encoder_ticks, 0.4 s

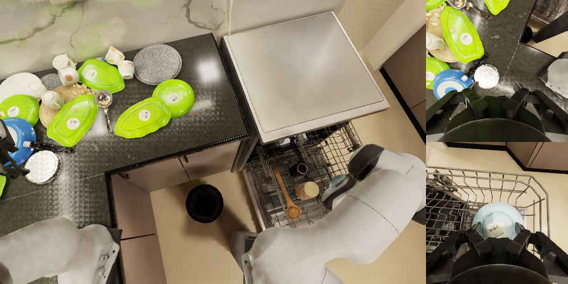R joints -41 78 -17 -106 -19 205 -3, 313 -777 -240, 16 -34 -93, -91 -42 0, 83. L joints 28 -30 16 -168 11 139 37, 244 518 185, 1 0 -100, -75 -66 -1, 85. Camera 100 -106 901, 33 2 -94, 7 -100 0
1578,2936,1857,846,1836,4384,2009,83,2367,1709,2227,142,2170,3625,2473,85

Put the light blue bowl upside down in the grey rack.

1574,2946,1859,860,1838,4383,2007,70,2367,1709,2227,142,2170,3625,2473,85
